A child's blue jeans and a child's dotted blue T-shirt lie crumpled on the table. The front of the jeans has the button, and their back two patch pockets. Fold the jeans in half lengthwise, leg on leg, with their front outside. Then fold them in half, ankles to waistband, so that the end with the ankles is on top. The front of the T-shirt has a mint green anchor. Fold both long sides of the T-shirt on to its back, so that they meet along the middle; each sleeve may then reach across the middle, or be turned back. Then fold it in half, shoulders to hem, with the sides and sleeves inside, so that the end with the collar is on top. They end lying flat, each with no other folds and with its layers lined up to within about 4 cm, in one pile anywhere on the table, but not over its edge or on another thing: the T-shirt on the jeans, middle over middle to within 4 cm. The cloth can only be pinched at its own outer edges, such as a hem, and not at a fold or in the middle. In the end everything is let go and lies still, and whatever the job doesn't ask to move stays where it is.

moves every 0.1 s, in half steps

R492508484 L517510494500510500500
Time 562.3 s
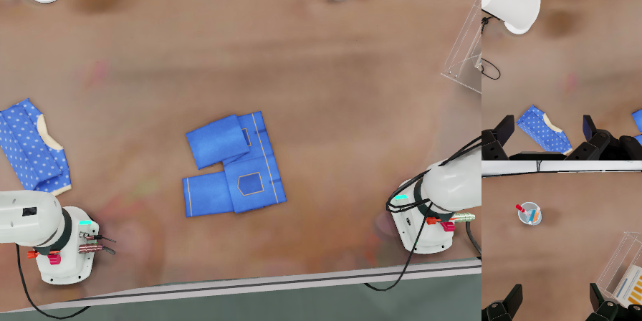C575 R622684450507599510600493505084e633632325 L366679426499600498599500484085e371633311

R483514466 L537520488500520500500
R465530428 L574540473500540500495
R450540393 L608558461502556499495
R436550357503502501492 L636572444502570499492
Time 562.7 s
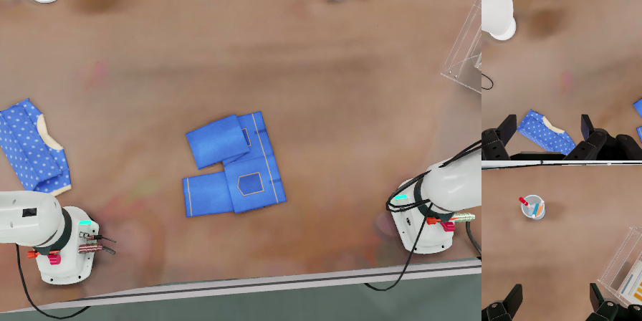C575 R617688443506599509600493505084e633630319 L377684425499600497594499466080e372632309

R432556332504502500492 L650580433502578499500
R432562319504502498490 L652584425504584498493
R436566313 L650586424504586498500
R438570316506502499493 L647586423504586498493
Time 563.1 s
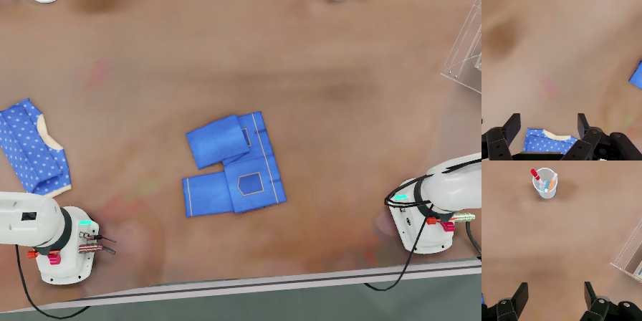C575 R605696421506600507600493506072e635628300 L401697417498600496572499431073e376630302

R440572320506502499500 L646586425504586498500
R439572322507502501493 L645584428504586498493
R437572323507504501500 L646584430503586496500
R436570326506504504493 L645584433503588496493
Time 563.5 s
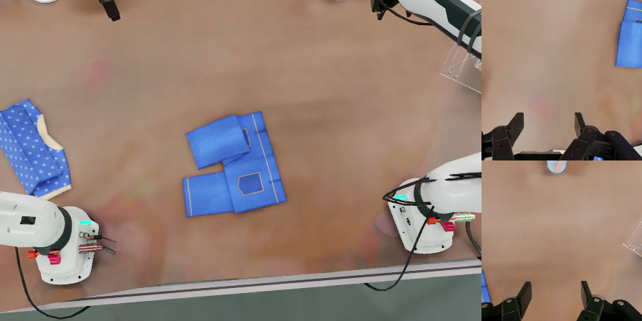C575 R594705396508599508599492507065e639630282 L425710407497600497535499407065e380629298

R436570331506504504500 L646584434503588496500
R436570335506504504493 L646584439503586496493
R434572340506502504500 L648586442503586496500
R430574345505502502493 L651588448501586497493
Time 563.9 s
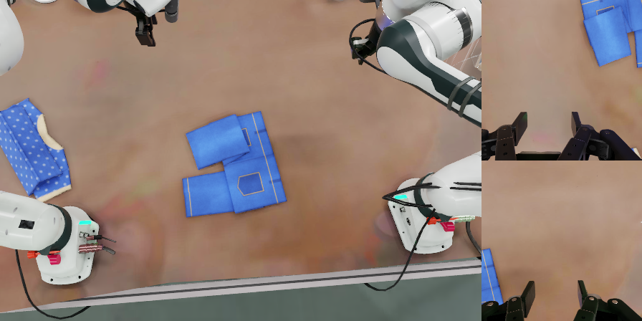C575 R582715372507599508599492507057e644635267 L449722397498600499492498400058e384630299

R426576351504502503500 L650590451502588499500
R423578358504500503494 L648590456502588499493
R419580364502498504500 L652590459504588498500
R412584372500498504493 L653588460502588499493
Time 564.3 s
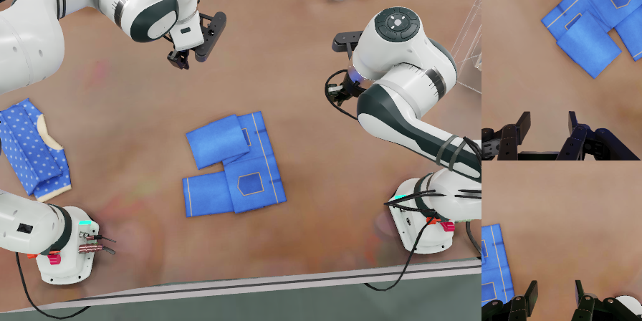C575 R569726350507599508599492510050e649639261 L471736387499600499451499413050e390634306

R408586376498496505500 L656584463502588499500
R399592385496494505494 L662584465502588499493
R391596392494492505500 L665586467502588499500
R384602400491490505495 L660584470502584499494
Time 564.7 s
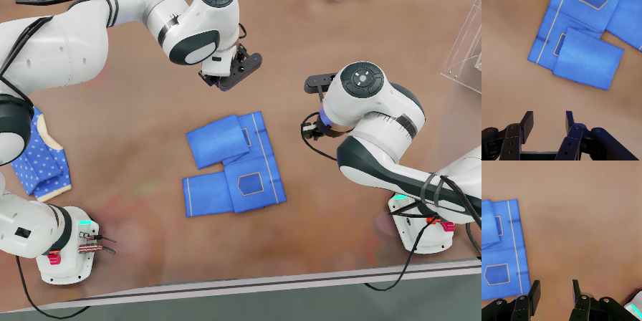C575 R554739333504600508599495515044e648638263 L494749378498600500418499442043e400641315

R377606403488490504500 L655580473501580497500
R378602410486490503495 L629564484501566497495
R377594412483490502500 L604550492501552497500
R393574427483492502500 L566528507501532497500
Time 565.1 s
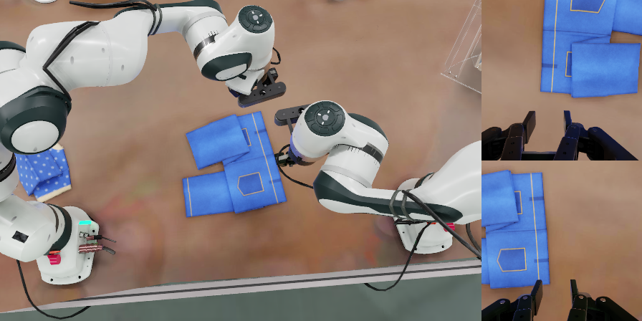C575 R538753319502600505598497522039e637632274 L511759372499600500404499471038e409650323

R410558443486494503500 L537510515502518499500
R440536470491498500500 L517498516502510499500
R464518487 L507494514503506501500
R479506499 L503494510503506501500
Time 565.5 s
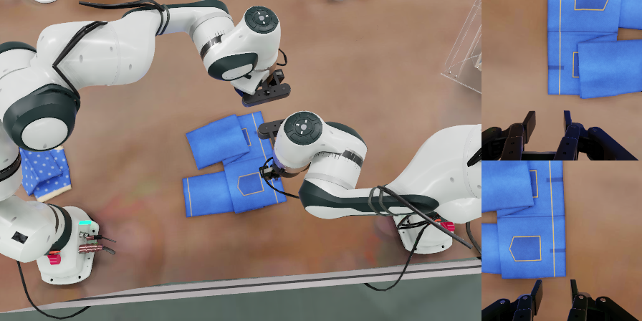C575 R531759314501600500597499524039e628630283 L515760374500600500403500475038e411653324

R487500502 L500494509504506503500
R491498505 L500498504
R493500504
R495500503
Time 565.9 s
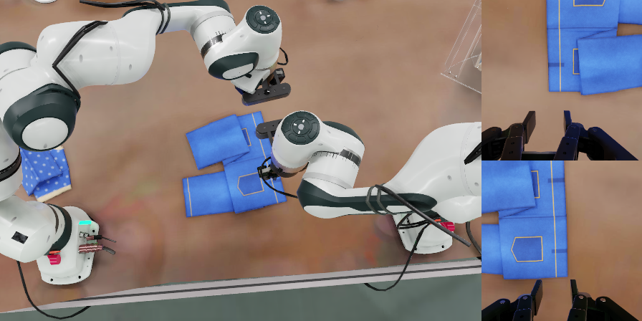C575 R530759314501600500597499524039e628630284 L515759374500600501403500477038e411653325

R496500502
hold
hold
hold
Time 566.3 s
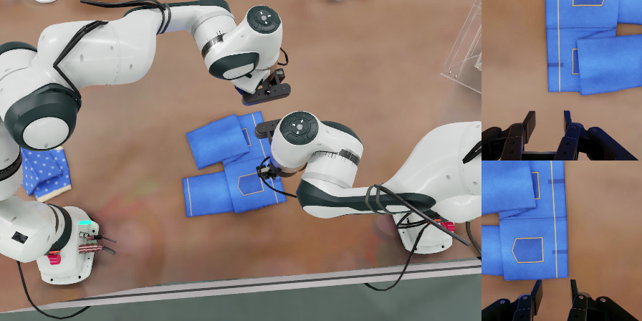C575 R529759314501600500597498523039e627630284 L515760374499600501403500477038e412653325

hold
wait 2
R504520498501500497500 L503520496500498496500
R507538496502500495500 L505540493501498493500
R514580488503500487500 L513586486503498485500
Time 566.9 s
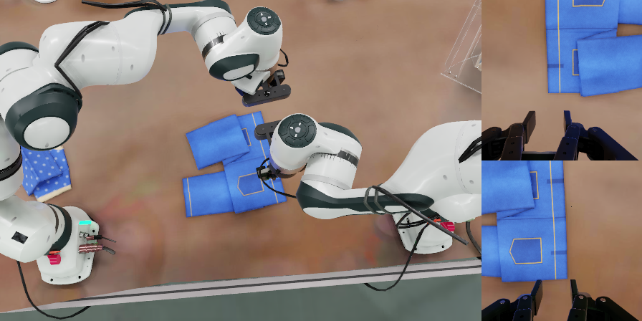C575 R530761314503600502597496524039e625630287 L515762374500600501402500478038e412654326

R520614483503500483500 L521626480505496479500
R525640478501500479500 L520652474505494475500
R526654471496502479500 L518660473507492474500
R518638469490504485500 L513636478504490478500
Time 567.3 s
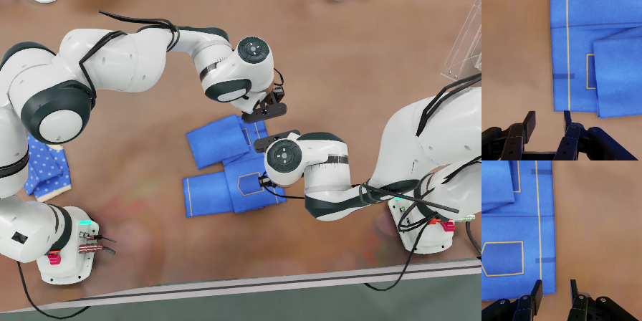C575 R534778314513599510596485524039e614631303 L519783370510599503403511478038e414660329

R510618466486504487500 L510608484504490482500
R502592474488504490500 L505574493505492488500
R500574482494502492500 L504554500504492491500
R499558489 L502528504504492494500
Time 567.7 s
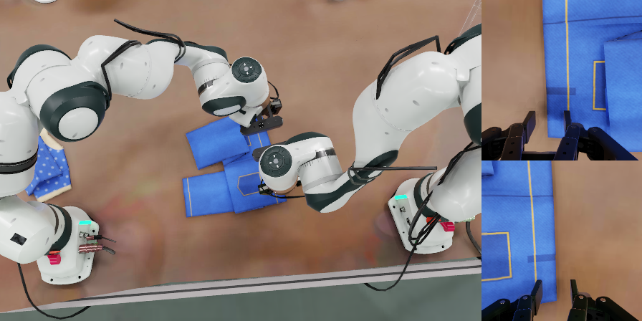C575 R534791310517598504596482523039e603638321 L519796368514599503404515478038e417666332

R501546493 L503512505504492494500
R503530496 L501506506504492495500
R504518500 L501508506503494496500
R505510502502500499461 L501506506502494495462
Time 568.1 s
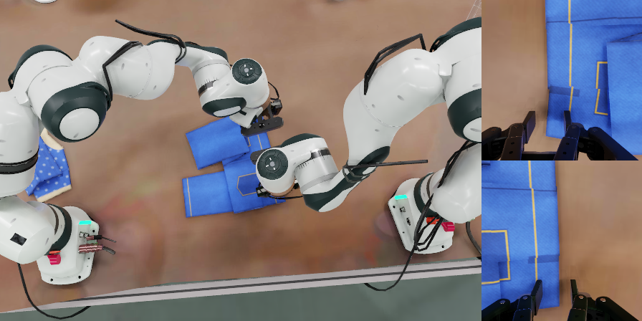C575 R533795310517598504596482523038e600641324 L520796368514599504404515478037e418666332

R511510503501500497461 L499506507502494495462
R513510503501500497463 L499508507502494495464
R514510502501500497473 L500508504502494495474
R511506499499500498481 L498508501501494497484
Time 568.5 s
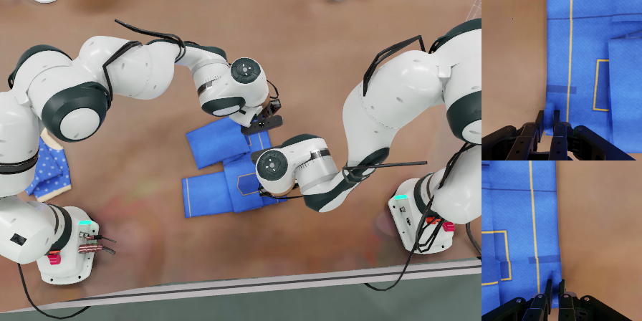C575 R534795310518598505595481523011e599641324 L520796369516599505404516476012e418666332

R508502498500500500488 L498508496501496497488
R503492496500500500488 L493498495502498499488
R500482496500500500488 L489488492502498499488
R492458493 L479466490
